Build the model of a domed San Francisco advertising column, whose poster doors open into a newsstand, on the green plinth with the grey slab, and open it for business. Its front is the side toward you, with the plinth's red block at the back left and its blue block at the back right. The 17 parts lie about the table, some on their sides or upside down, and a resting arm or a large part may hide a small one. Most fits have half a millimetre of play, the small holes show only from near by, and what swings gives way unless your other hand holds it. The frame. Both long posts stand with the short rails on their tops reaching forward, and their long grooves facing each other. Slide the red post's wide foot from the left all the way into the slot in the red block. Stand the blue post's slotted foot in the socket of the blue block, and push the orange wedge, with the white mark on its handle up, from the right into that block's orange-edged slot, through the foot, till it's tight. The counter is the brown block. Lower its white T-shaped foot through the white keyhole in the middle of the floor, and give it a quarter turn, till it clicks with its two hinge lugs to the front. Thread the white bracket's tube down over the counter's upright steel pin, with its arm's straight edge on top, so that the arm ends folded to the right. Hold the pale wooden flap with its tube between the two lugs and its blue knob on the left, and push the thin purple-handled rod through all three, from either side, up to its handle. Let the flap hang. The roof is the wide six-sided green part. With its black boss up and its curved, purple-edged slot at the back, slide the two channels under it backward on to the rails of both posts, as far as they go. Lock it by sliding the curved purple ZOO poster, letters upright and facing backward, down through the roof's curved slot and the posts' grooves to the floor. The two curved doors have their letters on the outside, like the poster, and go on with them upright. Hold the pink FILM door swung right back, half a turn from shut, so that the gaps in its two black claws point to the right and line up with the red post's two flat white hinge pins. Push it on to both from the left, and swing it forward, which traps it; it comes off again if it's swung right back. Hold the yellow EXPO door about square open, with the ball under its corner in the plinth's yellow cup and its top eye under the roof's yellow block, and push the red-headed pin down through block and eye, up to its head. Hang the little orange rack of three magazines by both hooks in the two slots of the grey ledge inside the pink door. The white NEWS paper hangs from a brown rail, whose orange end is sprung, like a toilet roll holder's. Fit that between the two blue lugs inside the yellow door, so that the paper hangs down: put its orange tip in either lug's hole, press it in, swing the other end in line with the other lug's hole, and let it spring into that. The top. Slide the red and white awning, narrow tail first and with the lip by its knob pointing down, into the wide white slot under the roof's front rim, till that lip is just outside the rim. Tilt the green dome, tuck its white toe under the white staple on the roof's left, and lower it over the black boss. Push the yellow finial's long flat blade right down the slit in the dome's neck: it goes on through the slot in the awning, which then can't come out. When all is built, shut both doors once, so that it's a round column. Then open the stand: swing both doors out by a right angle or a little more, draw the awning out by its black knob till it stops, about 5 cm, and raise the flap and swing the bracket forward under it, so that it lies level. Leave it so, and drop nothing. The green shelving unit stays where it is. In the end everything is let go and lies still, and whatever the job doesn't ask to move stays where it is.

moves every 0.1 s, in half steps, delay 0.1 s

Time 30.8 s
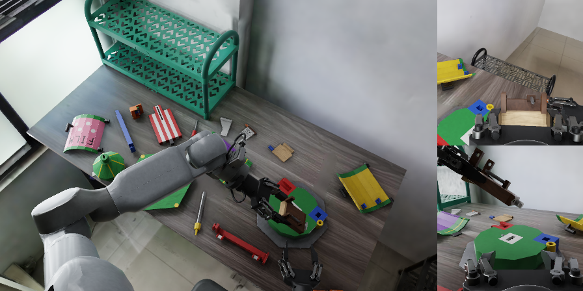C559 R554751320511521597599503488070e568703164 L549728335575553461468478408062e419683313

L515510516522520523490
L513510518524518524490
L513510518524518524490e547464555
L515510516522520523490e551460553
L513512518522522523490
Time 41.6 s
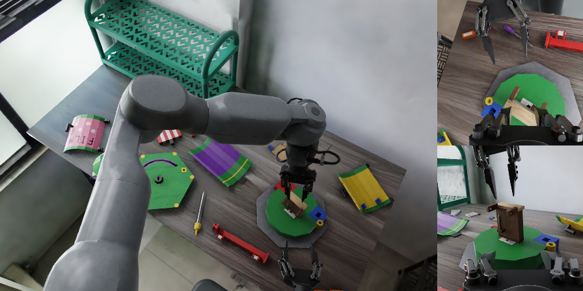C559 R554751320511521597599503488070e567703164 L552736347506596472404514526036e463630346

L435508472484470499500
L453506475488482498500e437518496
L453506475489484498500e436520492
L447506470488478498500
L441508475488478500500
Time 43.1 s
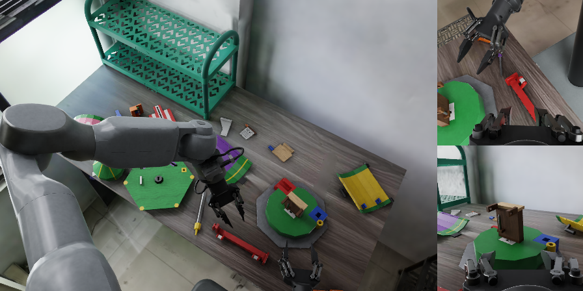C559 R554751320511521597599503488070e567703164 L511742330539579453414513451036e411637332

L481534493482468499500
L483540497482466499500
L492540499484468501500
L492536499486472500500
L496526501490480500500
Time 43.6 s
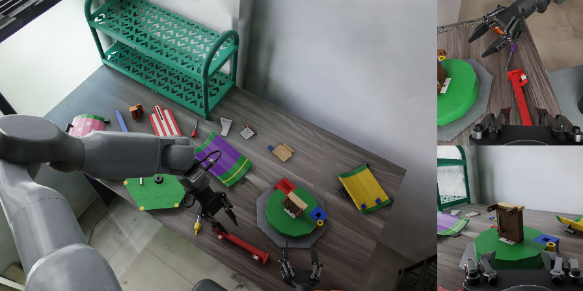C559 R554751320511521597599503488070e567703164 L510750330553571454431505428036e407639329

L494518499494488501500
L496514501494490501500
L496514501494488499500
L496518501494488499500e493514493
L496518499492488499500
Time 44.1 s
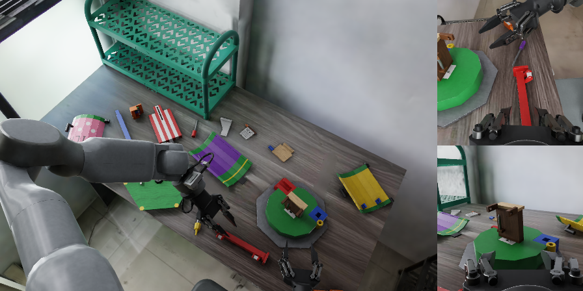C559 R554751320511521597599503488070e567703164 L510754330558568456439501421036e407641328

L498516502492486499500
L498512502496490501500
L498506500
hold
hold
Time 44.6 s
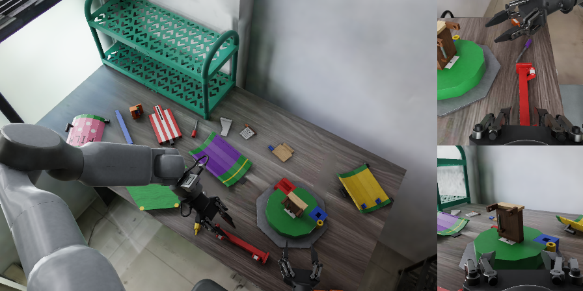C559 R554751320511521597599503488070e567703164 L509756330561567458445498417036e407644328

hold
L514516488
L525530480500498498500
L528532473
L517528481
L513518490
L509516492502500500500
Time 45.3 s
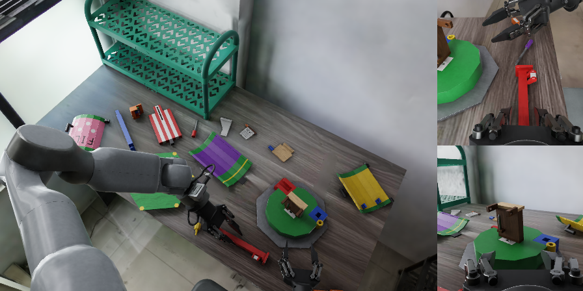C559 R554751320511521597599503488070e567703164 L515762326562566458445499416036e410647329

L509516492
L509514491
L509512492
L507512495
L507514493
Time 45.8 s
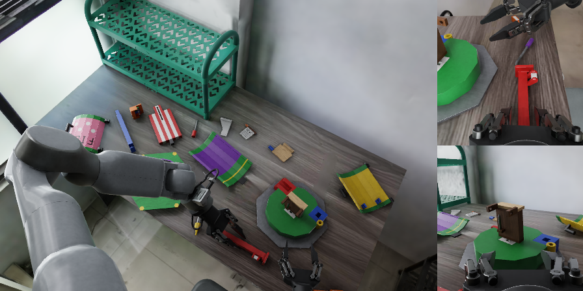C559 R554751320511521597599503488070e567703164 L518765324563566459446500416036e413649330

L505512495
L503508495
L500504500
hold
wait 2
L500502498500500500464
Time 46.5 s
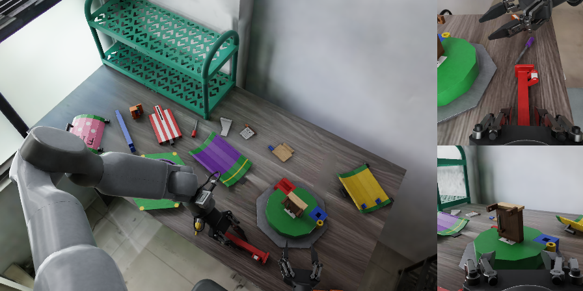C559 R554751320511521597599503488070e567703164 L519766324563566459446499416036e414650331

L500502498500500500464
L500500498500500500476
L500500498500500500485
L500500498500500500485
L500500498500500500485
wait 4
L500460500
L500422500
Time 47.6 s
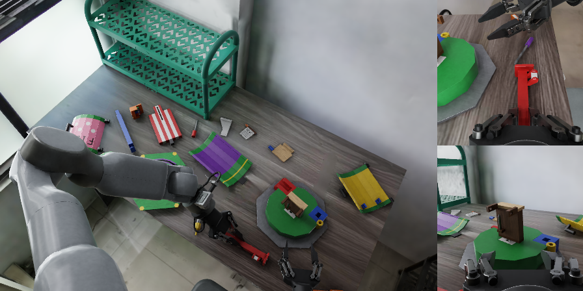C559 R554751320511521597599503488070e567703164 L518765323562567459446498416016e413649330

L507434507
L511470502
L504496499
L502498502
L503498504
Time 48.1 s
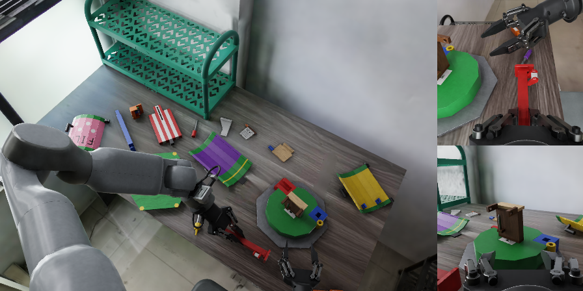C559 R554751320511521597599503488070e570703165 L518757323563566459446499416016e409645329

L501498504
L503498504
L502498502
L503498504
L503498504
L502498502
L502498502
L502498502
L502498502
L502496502
L502498502
L502498502
L501498504
L501498504
L502498502
L502498502
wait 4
R513494516496484499500 L503484506512510500490
R524488535493470497500 L504472510525520502490
R548474545495466493500 L508462509529522503490
R548474545495466493500 L507460505529522503490
R550476545493466493500 L507460505529522501490
R550480545493466493500 L507462507529522501490
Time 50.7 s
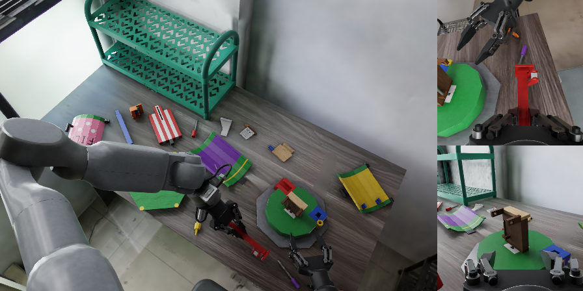C559 R558748328481528594598502519070e586700173 L519750326553578466431517430016e408641329

R550476547495466493500 L508466511529524503490
R550478547493466493500 L510466513529524503490
R548478547493466495500 L513470520529522501490
R548478549493468495500 L516472522529522501490
R546480547493468495500 L519478531529522503490
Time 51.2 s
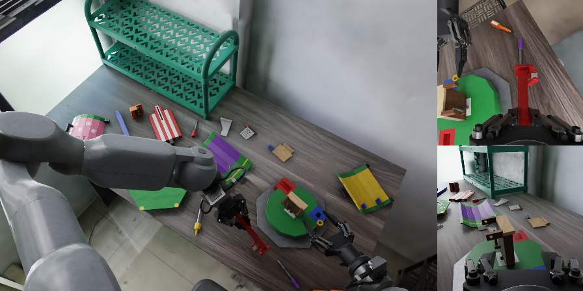C559 R567744337455534583588502547070e601695188 L521743330546586477419530450016e408637330

R542478550493466495500 L524480539529524503490
R530484536497482496500 L528486550529524503490e525508514
R518488521 L530490558529522503490e527512516
L533494564529520503490
L533496564529522503490
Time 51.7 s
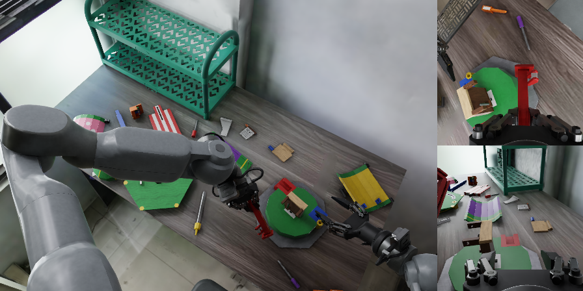C559 R574741344443538573579502561070e607691204 L528739343539592494409537480016e415637334

L521496543518514501490
L519498543516512501490
L525498557525518504490
L521494543518512501490
L519496542516512501490e517508507
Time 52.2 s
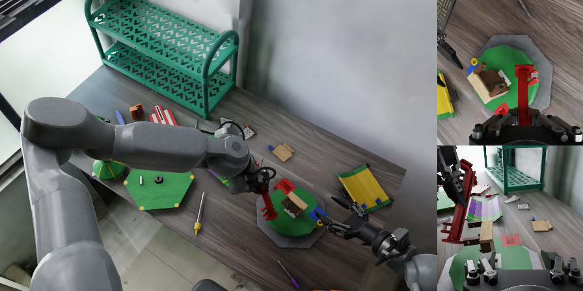C559 R574741344443538573579502561070e607691204 L534738354537593505407537498016e422637338

L524500559525518504490
L521498541516512501490
L518498536516512501490
L520498551527518504490
L526496548529522503490
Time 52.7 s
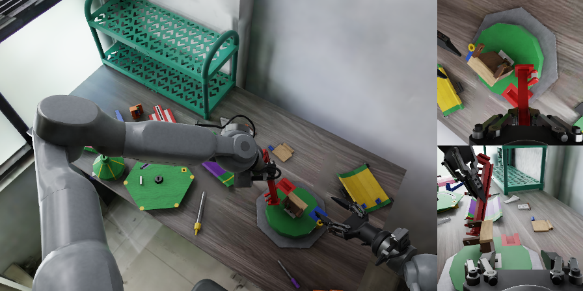C559 R574741344443538573579502561070e607691204 L539738367537591518408533521016e427637340

L521496541529522503490
L514496534529522503490
L512496526529522503490e504508501
L509496519529522503490e500510498
L507500507527522504490
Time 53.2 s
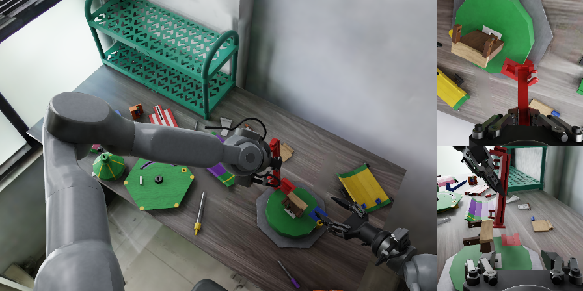C559 R574741344443538573579502561070e607691204 L543736376539586534413522544016e430637341

L505502505527522504490
L503502506529522503490
L503500504529522503490
L504500501527522504490
L504512501523518504490
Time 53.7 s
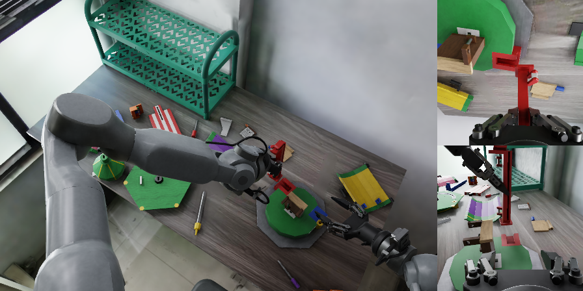C559 R574741344443538573579502561070e607691204 L545736378544576547424505565016e430638341

L504520501519514503490
L502520498511508502490
L498520498
L502516500
L502518498e500516498
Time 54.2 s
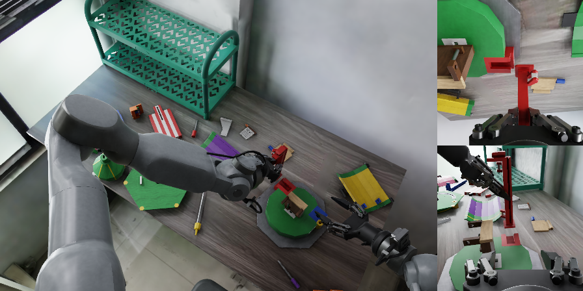C559 R574741344443538573579502561070e607691204 L545739378547572551430496571016e432639341

L500518498e499516496
L500518498
L502516500
L502510500
L500504500
